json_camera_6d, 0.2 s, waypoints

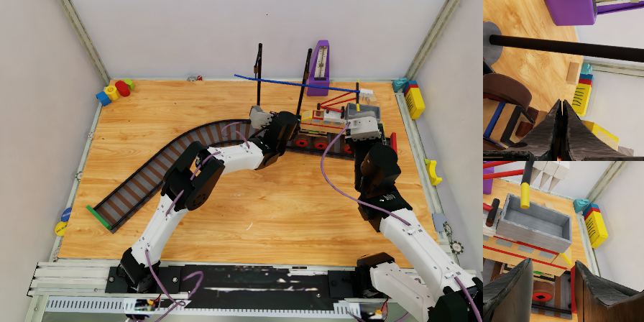R 332 -84 857, 17 -84 51, 88 -10 -47, 31. L 177 -143 1070, 25 -63 74, 22 -71 -68, 0. Camera 953, -2 -51 -86
{"right": {"position": [0.332, -0.084, 0.857], "rotation": [-0.445, -0.528, -0.723, 0.879, -0.100, -0.467], "gripper": 0.031}, "left": {"position": [0.177, -0.143, 1.070], "rotation": [-0.943, -0.330, 0.044, 0.215, -0.705, -0.675], "gripper": 0.000}}

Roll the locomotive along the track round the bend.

{"right": {"position": [0.332, -0.084, 0.856], "rotation": [-0.442, -0.522, -0.729, 0.880, -0.095, -0.466], "gripper": 0.030}, "left": {"position": [0.175, -0.137, 1.079], "rotation": [-0.949, -0.313, 0.022, 0.225, -0.728, -0.648], "gripper": 0.000}}
